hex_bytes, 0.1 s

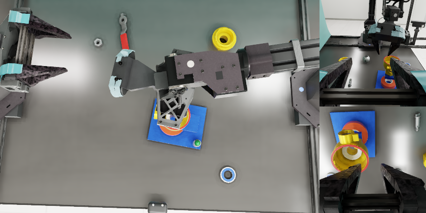R 46 623 136, 7 100 5, 21 -6 98, 32. L -176 507 194, 100 -2 -4, -4 -3 -100, 62. Camera 811, 1 98 18, 100 -1 0

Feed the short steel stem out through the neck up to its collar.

8088208007F57EE8D87D1800800800800800800000
